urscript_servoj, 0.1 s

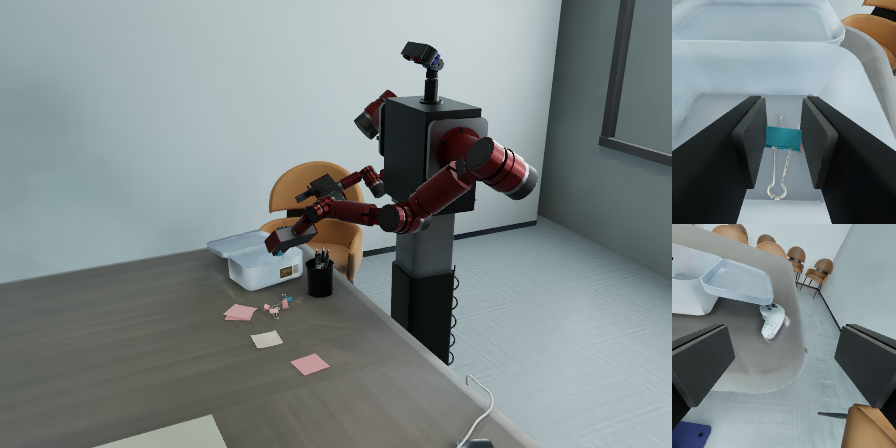R joints 51 -93 77 117 -50 -16 -155, 284 -429 139, 92 0 -38, 11 -96 27, 78. L joints -123 -125 151 -38 -24 36 13, 456 -157 87, 23 -71 -67, -95 -31 0, 23. Camera 939 1740 890, -32 -88 -34, -94 34 0
servoj([0.8901, -1.6191, 1.3414, 2.0450, -0.8705, -0.2706, -2.6993]) # right
rq_move(2) # right
servoj([-2.1526, -2.1893, 2.6326, -0.6617, -0.4175, 0.6287, 0.2294]) # left
rq_move(179) # left

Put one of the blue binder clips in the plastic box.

servoj([-2.1562, -2.2099, 2.6174, -0.5851, -0.4408, 0.5795, 0.2743]) # left
rq_move(255) # left
